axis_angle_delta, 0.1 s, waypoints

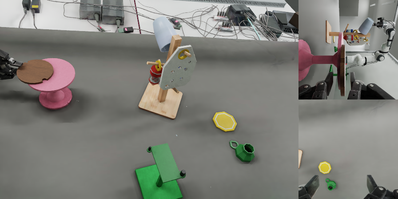R 540 -539 458, 1 6 -100, -13 -99 -6, 85. L 572 484 138, -28 -96 2, 4 1 100, 33. Camera -116 197 787, 63 -19 -75, -13 -98 14

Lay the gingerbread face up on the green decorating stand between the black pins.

left position: -0.2 -0.5 0.2; rotation: 0.34 -0.94 0.06 1.9; gripper: 3.4
